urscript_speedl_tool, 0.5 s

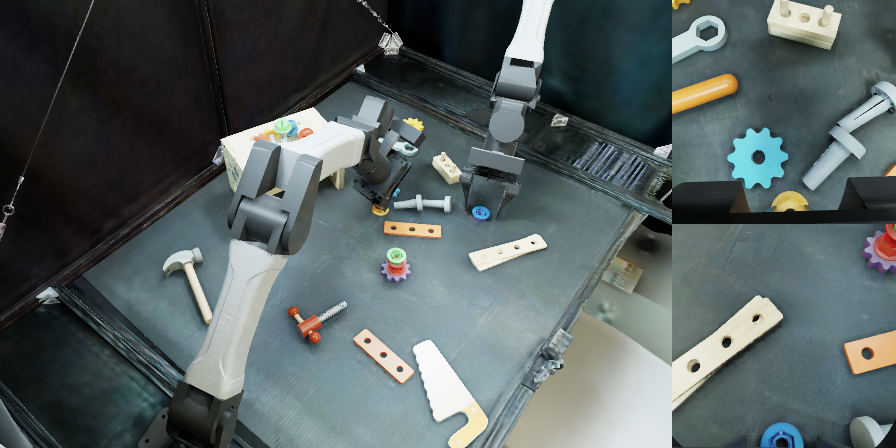R 293 814 784, -20 82 -54, -94 0 35, 58. L 90 815 798, 41 83 38, 69 -1 -73, 20. Camera 833, 0 74 67, 100 0 0

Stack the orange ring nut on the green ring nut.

speedl(in_tool([0.000, 0.000, 0.000, 0.00, 0.00, 0.00]), a=5) # right
rq_move(54) # right
speedl(in_tool([0.025, 0.109, -0.190, 0.06, 0.06, -0.07]), a=5) # left
rq_move(255) # left
